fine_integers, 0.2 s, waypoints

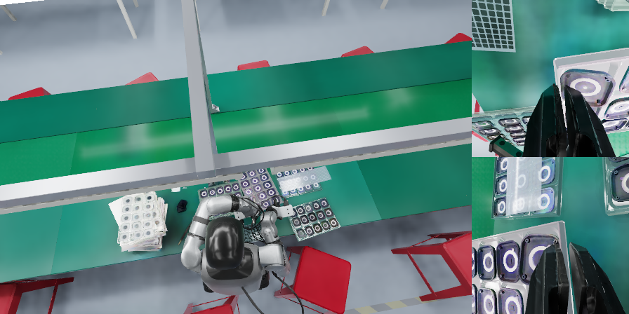R 258 -228 73, 57 -42 -70, -81 -19 -55, 8. L 226 -124 76, 16 -28 -95, 97 22 10, 4. Camera -83 -34 1235, 47 0 -88, -4 -100 -2
25758,-22773,7257,-20391,19354,-11689,753,22607,-12372,7567,17798,22002,-1736,439

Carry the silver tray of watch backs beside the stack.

25360,-22913,7202,-20170,20129,-11917,0,23391,-11977,7327,18230,21671,-1788,0
